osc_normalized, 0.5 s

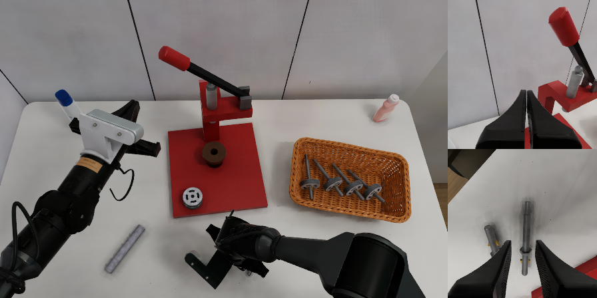R 185 -34 43, 5 -7 -100, 65 76 -1, 28. L 387 163 376, 93 -33 -12, -34 -94 0, 0. Camera 6 5 927, 47 -1 -88, -2 -100 0

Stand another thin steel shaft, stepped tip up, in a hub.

[0.006, -0.007, -0.115, 0.004, -0.006, 0.012, 0.68, 0.009, -0.010, -0.029, 0.003, 0.010, -0.001, 0.74]
